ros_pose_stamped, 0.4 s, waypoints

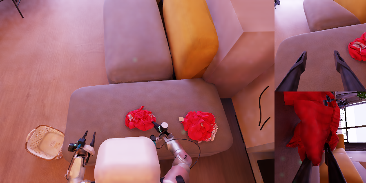R 340 -149 92, 77 61 -19, 27 -5 96, 14. L 267 203 217, 95 -21 -24, -21 -98 0, 42. Camera 61 -43 1120, 44 -2 -90, -6 -100 0
right_pose: {position: {x: 0.3395, y: -0.1494, z: 0.0920}, orientation: {x: 0.407, y: 0.654, z: 0.600, w: 0.215}}
right_gripper: {position: 0.0139}
left_pose: {position: {x: 0.2666, y: 0.2035, z: 0.2172}, orientation: {x: 0.783, y: -0.084, z: 0.612, w: 0.066}}
left_gripper: {position: 0.0419}

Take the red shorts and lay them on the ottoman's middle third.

right_pose: {position: {x: 0.3242, y: -0.1732, z: 0.0612}, orientation: {x: 0.426, y: 0.688, z: 0.553, w: 0.198}}
right_gripper: {position: 0.0428}
left_gripper: {position: 0.0428}
